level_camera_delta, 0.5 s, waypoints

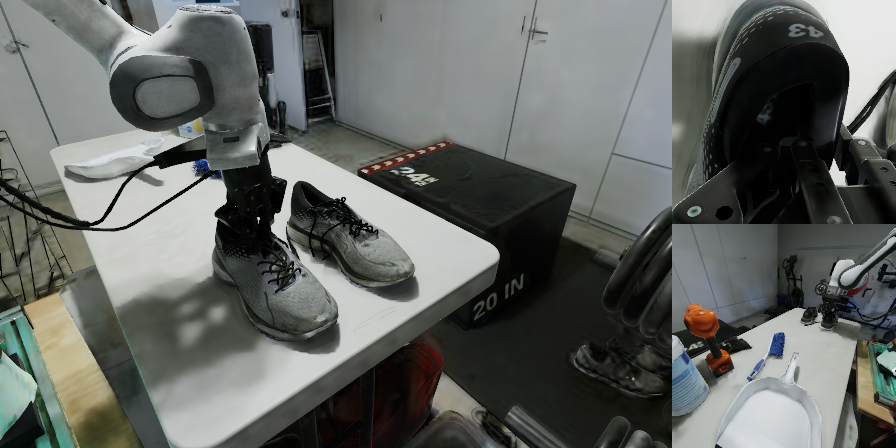R -135 372 563, 6 100 6, 62 -8 78, 19. Camera 436, -1 53 85, 100 3 0

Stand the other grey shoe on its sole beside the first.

R497503502501502500481
